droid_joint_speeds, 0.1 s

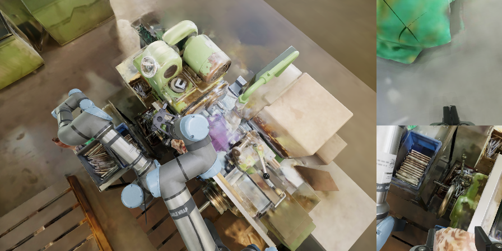R joints -24 -111 -60 -79 104 -38, 356 332 603, -8 40 -91, 96 27 3, 42. L joints -5 -155 -59 -233 -99 112, 145 919 44, -16 8 -98, 46 89 0, 3. Camera 276 148 1338, 20 17 -97, 62 -78 0

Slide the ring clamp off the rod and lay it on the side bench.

[0.00, 0.00, 0.00, 0.00, 0.00, 0.00, 0.52, 0.00, -0.05, -0.01, 0.05, 0.00, -0.01, 1.00]
